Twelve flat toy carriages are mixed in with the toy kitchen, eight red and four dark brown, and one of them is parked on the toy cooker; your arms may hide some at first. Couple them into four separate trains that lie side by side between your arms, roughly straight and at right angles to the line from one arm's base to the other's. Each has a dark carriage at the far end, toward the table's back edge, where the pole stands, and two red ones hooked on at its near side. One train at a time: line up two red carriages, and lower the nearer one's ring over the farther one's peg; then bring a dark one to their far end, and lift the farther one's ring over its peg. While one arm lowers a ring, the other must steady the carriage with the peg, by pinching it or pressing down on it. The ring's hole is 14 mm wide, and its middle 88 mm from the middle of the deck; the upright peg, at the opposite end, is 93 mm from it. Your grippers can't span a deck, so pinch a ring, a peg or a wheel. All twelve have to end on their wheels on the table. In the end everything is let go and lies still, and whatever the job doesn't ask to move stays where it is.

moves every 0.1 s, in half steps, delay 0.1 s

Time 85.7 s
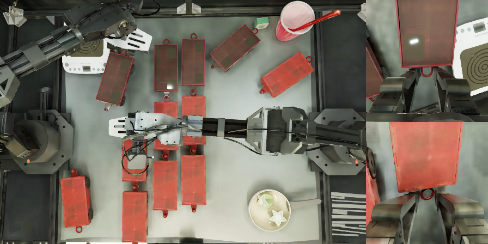C585 R454703262472596497596528500019 L450690319484599500403484519018

L524536512505468497490
L517538511505486497490
R500492500 L510528510507496495490
R500482500 L505524507505498497490
R501472506 L502510507
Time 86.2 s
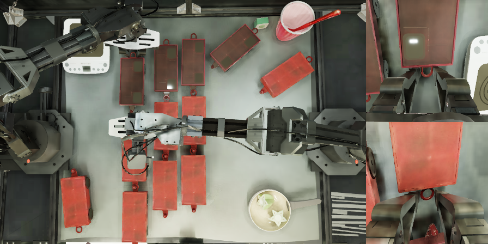C585 R455703262473596497596527501019 L453702320485599497401485499018

R500464510 L501500506
R500464526 L501492506
R500466541499504504490 L502490507
R498472556498506506490 L502488507
R499476564498506506490 L502486507
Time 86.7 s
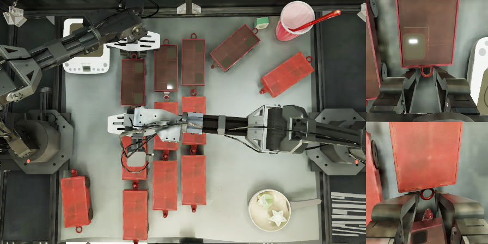C585 R455700265473596497596527501019 L453703320485599498401485499018

R499478554498504506490 L503488505
R497480541498504506490 L503488505
R496484520 L505488504
R495486509 L503490503
R496486502 L503490503
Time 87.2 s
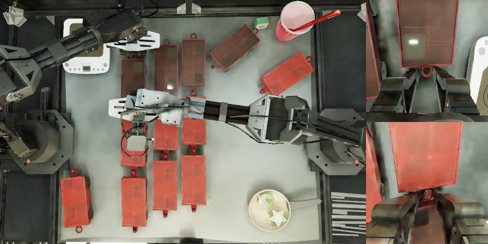C585 R455699274472596496596528498019 L453703320485599498401484499018

R497486503 L502492501
R499488502 L502496501
R497486503
R499490504
R500490503
R500490503
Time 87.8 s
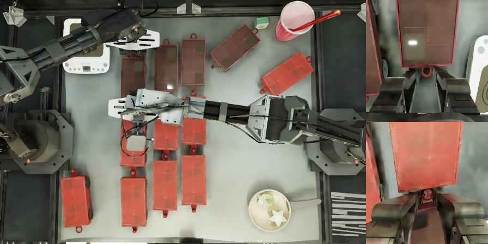C585 R455699274471596496596529498019 L453702321485599499401485498018

R500492503
R502496501
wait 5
R500504503 L500502500
R499508507 L500506500
R499512507 L500506500
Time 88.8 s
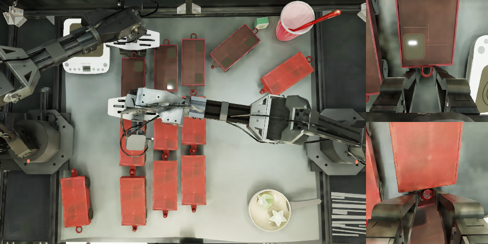C585 R455698274470595496595530498019 L453702321486599499401486498018

R498512506 L498508499
R497516503 L498508499
R499522502 L497508497
R499526502 L497508497
R501528498 L497508497
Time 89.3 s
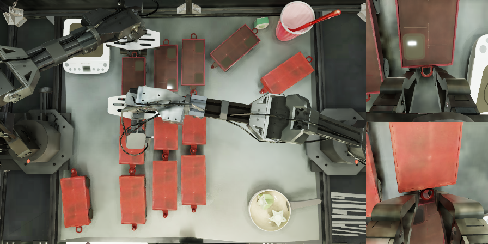C585 R454698275469595497595531498019 L454702321486599500401486498018

R501530498 L497508497
R501530498 L497508497
R501532498 L497506497
R503534497 L497506497
R504536495 L497506497
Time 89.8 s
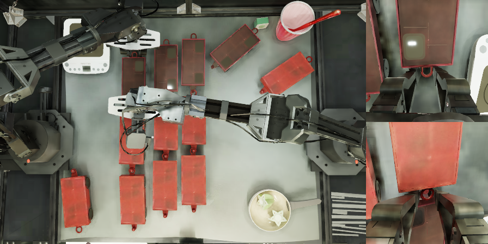C585 R454699275469595497595531498019 L454702321486599500401486498018

R504536495 L497506497
R504532495 L498504499
R503528497
R503526497
R503526497
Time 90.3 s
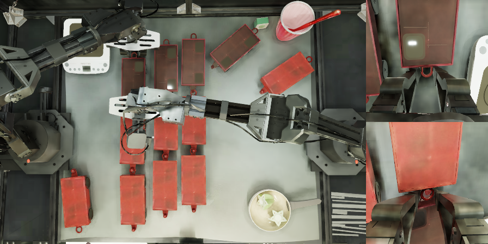C585 R454701275469595497595531497019 L453703321486599499401486498018

R503528497
R503526497
R501520498
R501512498
R498506499
hold
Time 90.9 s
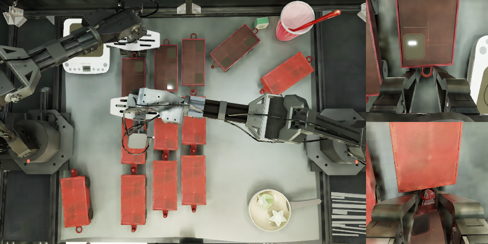C585 R455704275470595497595530497019 L453703321486599499401486498018

hold
hold
hold
R500498500502500501514 L500500500498500499516
R500500500502500501512 L500500500498500499516
R502498501500500500510 L502500501500500500513
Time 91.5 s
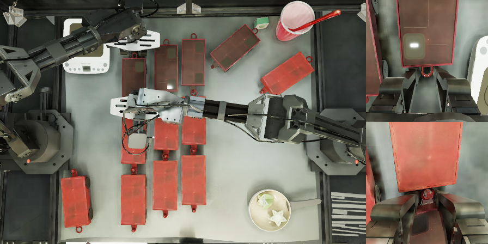C585 R454704275470595497595530497025 L454703320486599499401486498025

hold
hold
hold
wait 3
R503488500
R506478499
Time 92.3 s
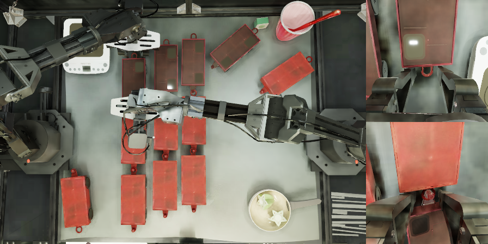C585 R455705275471596496596529497030 L453703320485599499401485498032

R514444501 L503488500
R520416501 L504478501
R529418503502504501500 L508450499
R536434507501508498500 L510424498
R558462512501516496500 L503424474
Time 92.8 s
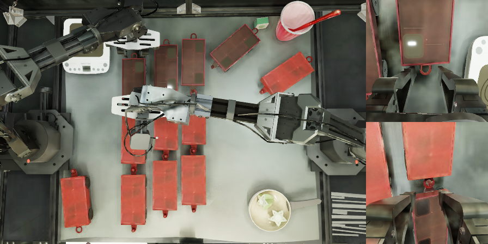C585 R459693275471596497596529497030 L453700320484599498401484498032

R578476515501524493500 L497436451
R597482521501530493500 L484458409501498496500
R612486525500532490500 L471476378
R625488528499536489500 L461484356
R632490529499538489500 L457486348501498498500
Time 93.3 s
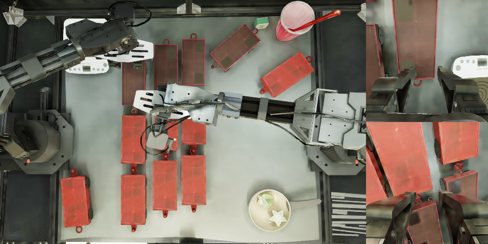C585 R479688276477597501595523478030 L450690305485599498401484497032

R640494528499540486500 L454488342
R645492529499540486500 L451490340498496499500
R650494528496542486500 L448494337
R653496528494544485500 L446494339500496500500
R658498529491544485500 L445496338
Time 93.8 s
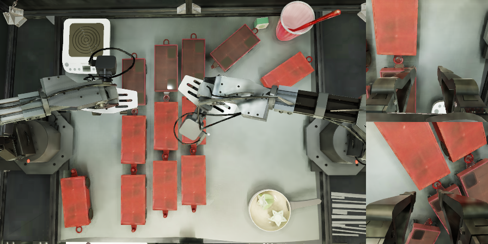C585 R513685281487599504583513446030 L440687268486599498401486492032

R659500527491544485500 L443498339499498502500
R656510525491544485500 L441498342
R653518522490544484500 L440500344497498503500
R627544516490536487500 L441500345
R602564514490530490500 L441500345499498504500
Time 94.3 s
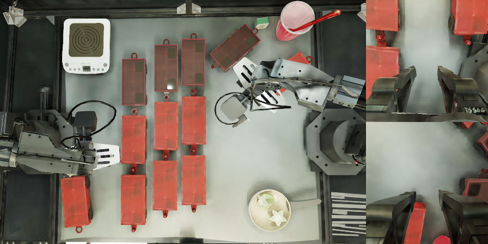C585 R543684286495600501565504424030 L431685236488599498401488490032

R562572507494518492500 L441500345
R533568504495510493500 L445498343500498503500
R514552499497504495500 L448500343
R508540499495502493500 L448504346500498503500
R508530499495502493500 L456528368
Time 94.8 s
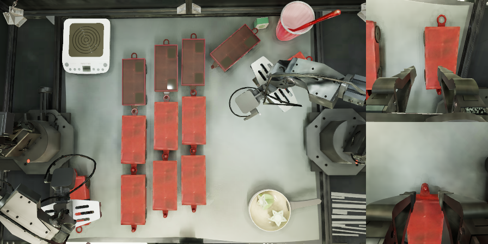C585 R553694287496600499557501418030 L418684198487599498402487487032

R508524499496502492500 L462550389500498503500
R508520499498502493500 L476560428
R508520499498500493500 L485558459
R507520501497500495500 L491542482
R507518498497500495500 L494528495
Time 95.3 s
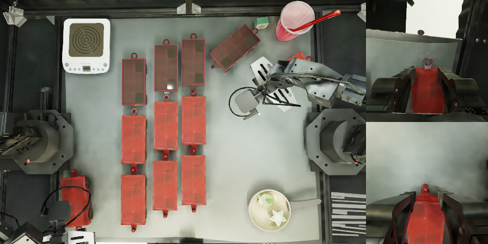C585 R553695287497600499556501417030 L414693183487599497402487487032

R506514499 L490518502
R504508501 L489514504
R502504501 L488514505
L489512507
L489512507
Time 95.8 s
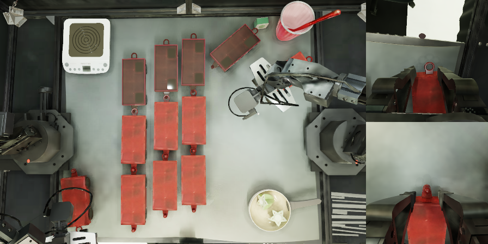C585 R554697287499600498556499417030 L415694182488599496402487487032

L492508504
L493504502
L496504502
hold
hold
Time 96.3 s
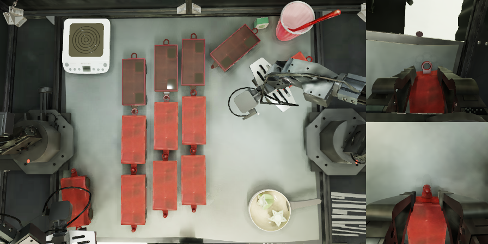C585 R554697287499600497556499417030 L413696183486599498402486486032

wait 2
R500508500 L500510500
R500516500 L496522499
R500524500 L493534499
R502530501 L491540498
R503526500 L494530498
R503518500 L494522501
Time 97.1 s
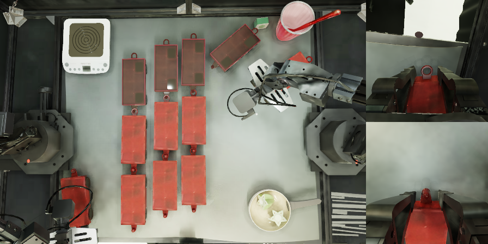C585 R554701287499600498556499417030 L412702183486599498402486486032

R501510498 L496510499
R501504498 L498504499
hold
hold
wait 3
R500500500500500500470 L500500500498500499467
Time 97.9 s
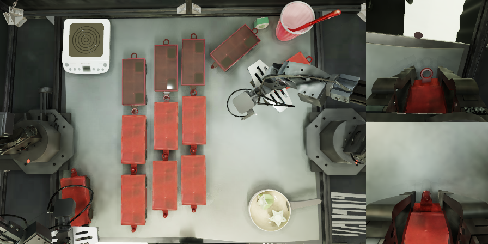C585 R554702287499600498556499417030 L412703183486599498402486485032

R500500500500500500470 L500500500498500499467
R502500501500500500484 L497500500500500500480
R500500500500500500493 L498498499500500500480
R500500500500500500493 L498500499500500500480
R500500500500500500493 L499500502
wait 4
L503490500
L503480503
L514448511500512500490
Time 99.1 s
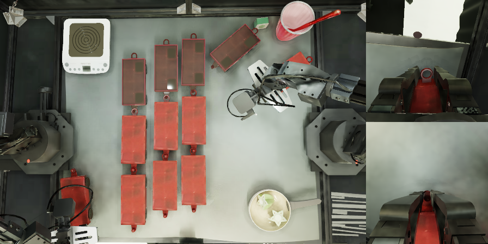C585 R554702287499600498556499417009 L411703183486599498402486486021

L529414519498524499490
L560402537497542497490
L585406554497556497490
R500492500 L604436565500566497490
R500484500 L613462570500570497490
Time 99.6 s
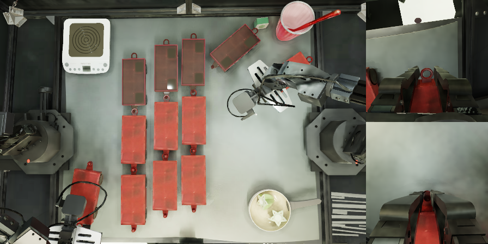C585 R554702287499600497556499417009 L422687193485599503404485523021

R501450493500498500493 L618480571500574497490
R500418484 L621490574501574498490
R498406452502492504493 L625492575501574498490
R501412420502486504493 L629492576501576496490
R505438384503480503493 L633492574501576496490
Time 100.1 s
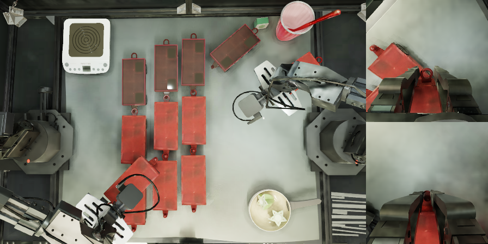C585 R556691282500600496558497418009 L444686207488599510432485571021

R511464361502476501493 L639492573501578496490
R517482348502474501493 L641490575501578496490
R517488348502474501493 L642490576501578496490
R514490348500474500493 L645488576499578494490
R514492348500472500493 L647488577499580494490
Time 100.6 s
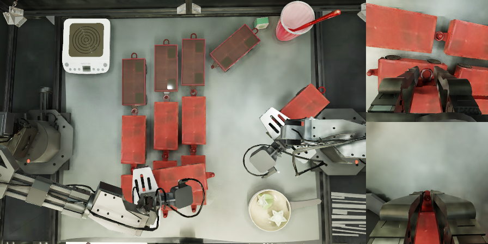C585 R558684250499600497570499428009 L471686222495599514490485598021

R510490347500472500493 L648486578501580493490
R502488346502470501493 L647486580501582493490
R489484343500470503493 L643486582499582492490
R484484344500470503493 L640484582498582493490
R475484345499468502493 L633482587498582493490
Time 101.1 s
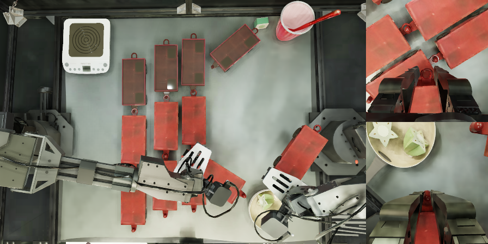C585 R560683214501600497584498446009 L502686240505599513562487578021

R468482347497466503493 L625480590498582493490
R457482358497464503493 L613494596498580493490
R447480363497462503493 L602508600498580493490
R429480382497458503493 L580526595498572493490
R418478398497458503493 L563536591496562492490
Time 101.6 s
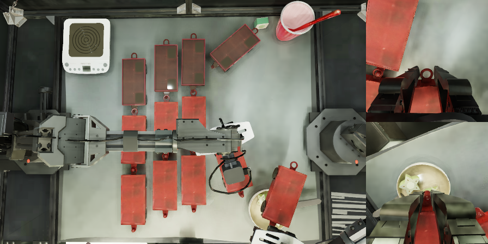C585 R552682187502600498595497469009 L522690257510599506595489528021

R405478429496460502493 L543536564496540492490
R396476453495460503493 L528532541499524492490
R410494480496472505493 L520520517499510492490
R429512495496482505493 L515512504498504493490
R457536496496492505493 L507504501
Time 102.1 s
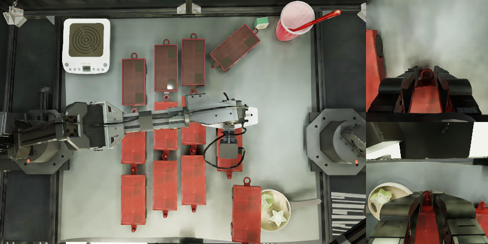C585 R533683177504600499600496499009 L527702268512599501599488503021

R475548492496496505493 L506498502
R488548493496498505493 L506488505
R494544498 L506486505
R497526497 L506486505
R497510497 L507486504
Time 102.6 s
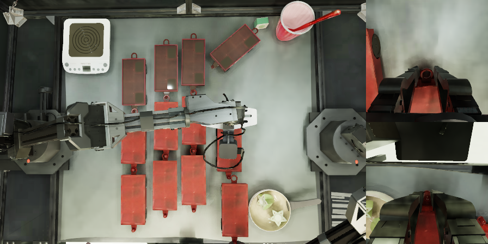C585 R530695176503600498600497501009 L527703268512599501599488502021

L507486504
R497492497 L506486505
R497490497 L505486504
R494490498 L505486504
R497490497 L506488502
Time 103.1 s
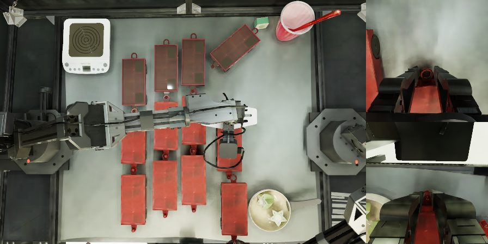C585 R530696176503600498600497501009 L527703268513599501599487503021

R497490497 L504490501
R497492497 L503492500
R497492497 L502494501
R497492497 L500494500
R497492497 L500494500
R497492497 L500496500
R497494497 L500496500
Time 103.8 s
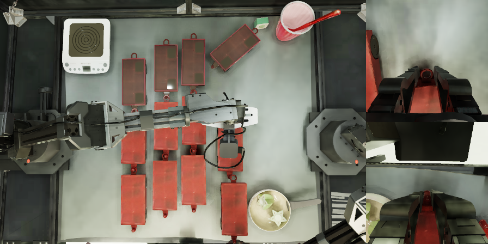C585 R530695176503600498600497501009 L528703269514599501599486503021

R496496499 L500496500
L501494498
L500496500
hold
hold
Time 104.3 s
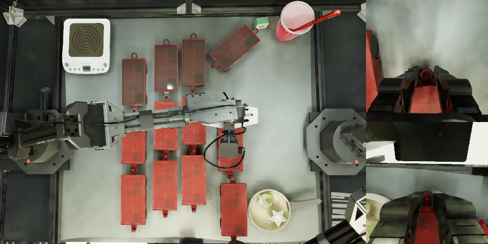C585 R530695176502600498600498501009 L528702269514599501599486503021

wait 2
R499506502 L500504500
R495510503 L500508500
R495514503 L500510500
R495520503 L497512500
R499524502 L496512499
R502526504 L496512499
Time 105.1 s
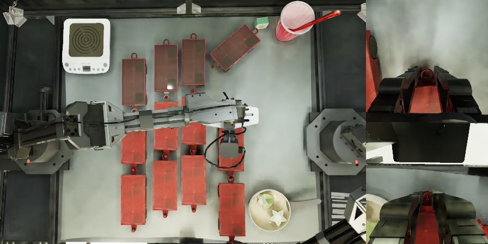C585 R528695176501600496600499501009 L529702269515599501599485503021

R505530504 L496510499
R506532505 L496510499
R508532506504500495493 L496510499
R509534508505500494493 L496510499
R511536509505500494493 L497508500
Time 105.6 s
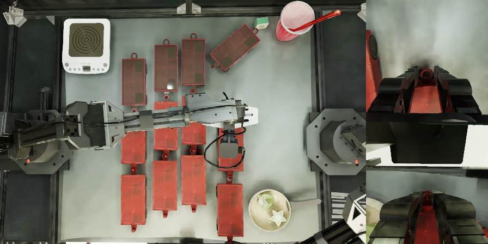C585 R527696175500600495600500501009 L528702269515599501599485503021

R511536509504500495493 L498506499
R512536507504500495493 L497506500
R512536507505500494493 L497506500
R512532507505500494493
R514528509505500494493
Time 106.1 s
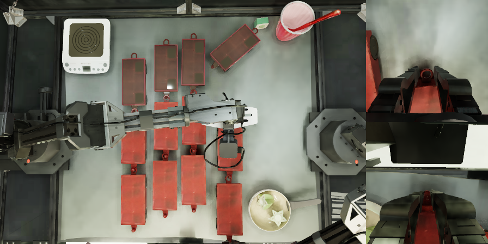C585 R527698175499600496600501501009 L528703269514599501599486503021

R512526507504500495493
R512526507504500495493
R512524507504500495493
R509518505
R506510502
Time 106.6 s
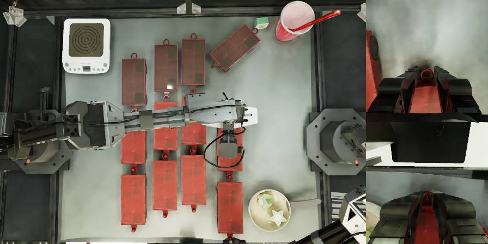C585 R528701176501600497600499501008 L528703269514599501599486503021

R504506501
R504504501
hold
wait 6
R501500498500500500527
R500500500501500498527
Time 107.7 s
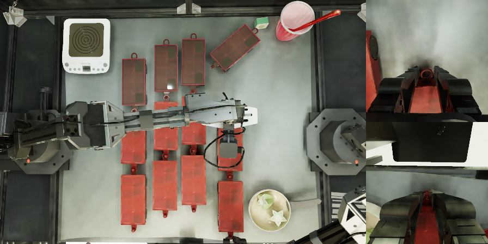C585 R529702177502600497600498501011 L528703269514599501599486503021

R498498499500500500520
hold
R497498497
R497498497
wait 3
R498486499
R498476499
R502450507500506500500
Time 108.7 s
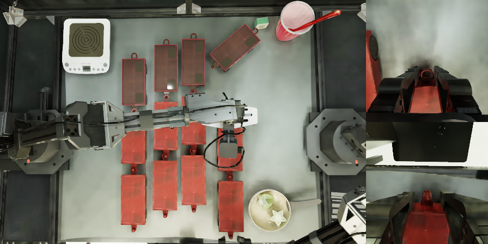C585 R529702177502600498600498501034 L528703269514599501599486503021

R506424515499510502500
R518428541499530504500
R532450565498546506500
R553472596501564506500
R569484611502576504500
